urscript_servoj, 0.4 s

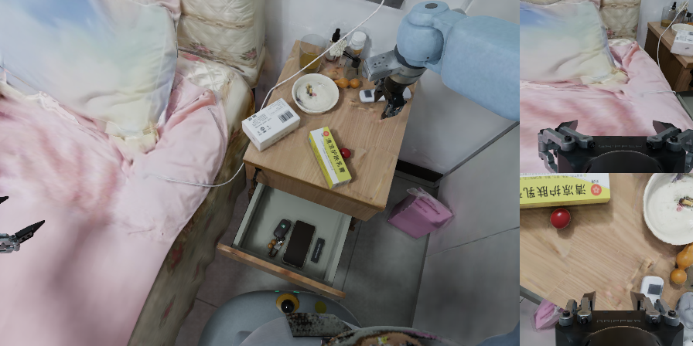R joints -116 -67 67 73 42 -13 -59, 609 -215 75, 13 -8 -99, 96 27 11, 50. L joints 122 -38 -109 -93 -40 24 74, 299 572 138, 70 -40 -59, -48 -88 2, 104. Camera 122 79 807, 38 1 -93, 3 -100 0
servoj([-2.0323, -1.1767, 1.1667, 1.2773, 0.7335, -0.2314, -1.0278]) # right
rq_move(132) # right
servoj([2.1225, -0.6660, -1.9012, -1.6211, -0.7023, 0.4263, 1.2882]) # left
rq_move(0) # left

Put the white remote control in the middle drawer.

servoj([-2.1111, -1.2218, 1.1647, 1.0746, 0.7473, -0.1989, -1.0697]) # right
rq_move(116) # right
